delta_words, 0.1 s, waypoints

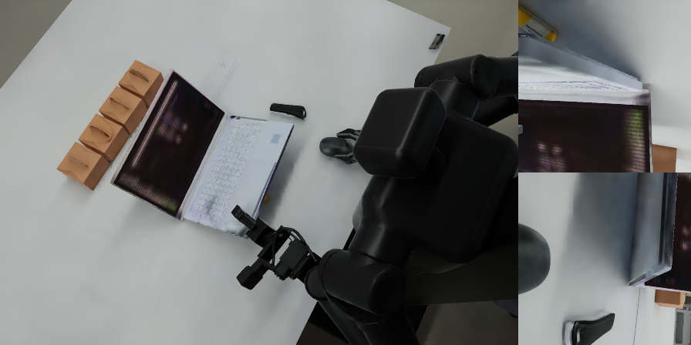R 244 1296 488, -90 41 13, 14 -1 99, 63. L -42 1193 253, -56 54 63, -55 -81 21, 63. Camera 1325, 0 95 30, 100 0 0

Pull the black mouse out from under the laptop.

R right 2 down 6 close 41 L right 0 tipaway 0 close 1
